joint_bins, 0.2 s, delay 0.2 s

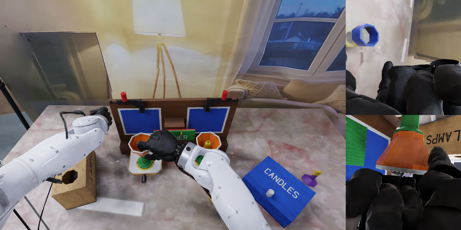R joints -77 -83 64 -85 -84 -37 -7, 444 103 184, -16 74 -65, -77 -50 -39, 9, tips -8 -140 175, -8 -161 177, -18 -134 104, -4 -136 98, 14 -135 95. L joints 41 -52 -24 -64 99 -8 -26, 629 349 106, 7 49 -87, 99 -16 0, 55, tips -8 117 200, -3 189 189, 1 131 108, 14 131 99, 30 132 94. Camera 84 -9 723, 71 2 -70, 3 -100 0

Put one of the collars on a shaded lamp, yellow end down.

123 130 132 110 139 127 146 29 128 128 128 128 128 128 128 128 128 128 128 128 128 128 128 127 129 125 129 125 130 122 148 128 128 128 128 128 128 128 128 128 128 128 128 128 128 128
